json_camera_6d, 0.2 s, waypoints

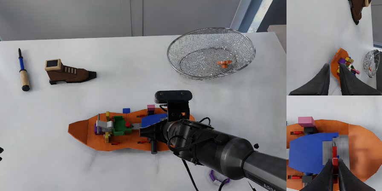R 70 83 618, -5 4 100, 100 -3 5, 6. L -309 122 485, 34 -17 92, 31 -90 -29, 15. Camera 643, 0 -56 -83
{"right": {"position": [0.070, 0.083, 0.618], "rotation": [-0.035, -0.999, 0.036, 0.998, -0.033, 0.052], "gripper": 0.006}, "left": {"position": [-0.309, 0.122, 0.485], "rotation": [-0.885, -0.389, 0.256, 0.314, -0.905, -0.288], "gripper": 0.015}}

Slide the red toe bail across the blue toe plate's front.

{"right": {"position": [0.071, 0.080, 0.620], "rotation": [-0.033, -0.998, 0.046, 0.999, -0.031, 0.040], "gripper": 0.000}, "left": {"position": [-0.309, 0.122, 0.485], "rotation": [-0.885, -0.389, 0.256, 0.314, -0.905, -0.288], "gripper": 0.015}}
